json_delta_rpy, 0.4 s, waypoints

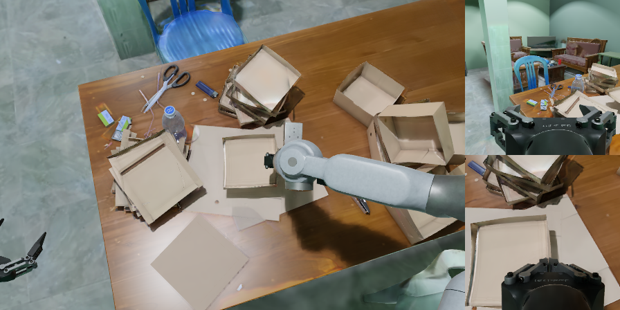R 580 -133 88, 41 0 -91, -14 -99 -6, 3. L 417 462 264, 88 -38 -27, -39 -92 1, 102. Camera 153 37 1106, 41 -5 -91, -11 -99 0

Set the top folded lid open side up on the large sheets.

{"right": {"position": {"x": -21.0, "y": 5.3, "z": -53.8}, "rotation": {"roll": 0.1, "pitch": 0.7, "yaw": 0.4}, "grip": 0.01}}
